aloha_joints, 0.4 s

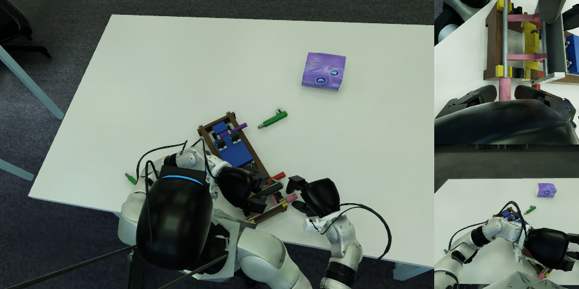R joints 35 -49 -25 -14 -9 -45 12, 179 -194 55, 4 66 -75, 69 52 50, 21, tips -28 71 128, -28 101 122, -56 44 53. L joints -48 18 -44 -18 63 -47 6, 152 -116 111, 16 -54 -83, -77 -59 23, 17, tips 22 70 121, 27 98 122, 53 40 49. Camera -98 -164 902, 42 21 -88, 20 -97 -14
[-0.839, 0.316, -0.762, -0.309, 1.106, -0.822, 0.113, 0.17, 0.022, 0.070, 0.121, 0.027, 0.098, 0.122, 0.053, 0.040, 0.049, 0.614, -0.856, -0.440, -0.252, -0.162, -0.781, 0.216, 0.22, -0.028, 0.071, 0.128, -0.028, 0.101, 0.122, -0.056, 0.044, 0.053]

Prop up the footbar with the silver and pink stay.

[-0.835, 0.315, -0.764, -0.308, 1.108, -0.822, 0.120, 0.35, 0.023, 0.065, 0.122, 0.028, 0.102, 0.123, 0.053, 0.040, 0.049, 0.614, -0.856, -0.440, -0.252, -0.162, -0.781, 0.216, 0.30, -0.028, 0.072, 0.128, -0.028, 0.100, 0.122, -0.056, 0.044, 0.053]
